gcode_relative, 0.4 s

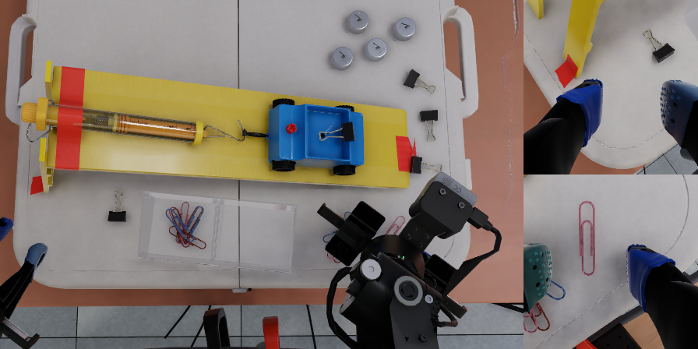R 228 -161 26, 28 -21 -94, -60 -80 0, 42. L 222 217 94, 61 -41 -68, -56 -83 0, 37. Camera 204 -35 638, 16 3 -99, 1 -100 -2

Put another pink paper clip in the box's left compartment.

T1 G91 G1 X2.6 Y0.8 Z-9.8 A0.4 B-0.1 C-0.4 S22.0
T2 G91 G1 X0.0 Y0.0 Z0.0 A0.0 B0.0 C0.0 S36.7
